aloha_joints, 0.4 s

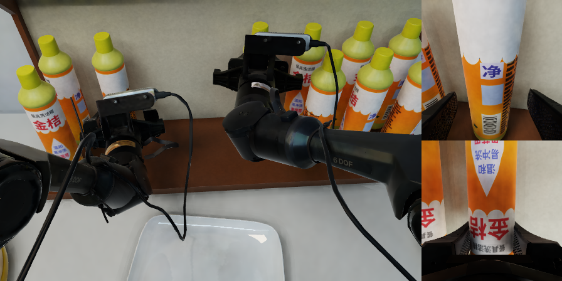R joints 38 130 -96 76 -49 -60, 559 -52 189, 97 -14 -17, 15 99 0, 46. L joints -23 124 -62 -45 -53 20, 523 202 103, 95 22 -21, 22 -97 0, 76. Camera 22 32 550, 69 0 -72, -1 -100 -1
[-0.409, 2.157, -1.074, -0.781, -0.931, 0.343, 0.77, 0.663, 2.265, -1.672, 1.330, -0.854, -1.043, 0.46]

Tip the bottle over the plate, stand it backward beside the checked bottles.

[-0.363, 2.208, -1.174, -0.760, -0.851, 0.380, 0.74, 0.667, 2.287, -1.645, 1.308, -0.878, -1.005, 0.08]
